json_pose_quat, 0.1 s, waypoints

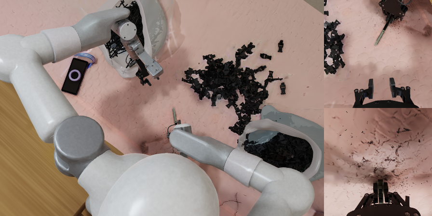R 235 77 20, 9 10 -99, -76 65 0, 11. L 318 288 149, -9 -55 -83, -99 16 1, 32. Camera 110 56 1194, 14 12 -98, 66 -75 0
{"right": {"position": [0.235, 0.077, 0.020], "rotation": [0.061, -0.417, 0.907, 0.029], "gripper": 0.011}, "left": {"position": [0.318, 0.288, 0.149], "rotation": [0.224, 0.622, -0.726, 0.187], "gripper": 0.032}}

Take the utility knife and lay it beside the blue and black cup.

{"right": {"position": [0.236, 0.080, 0.062], "rotation": [0.062, -0.417, 0.906, 0.030], "gripper": 0.000}, "left": {"position": [0.315, 0.221, 0.150], "rotation": [0.242, 0.509, -0.812, 0.150]}}
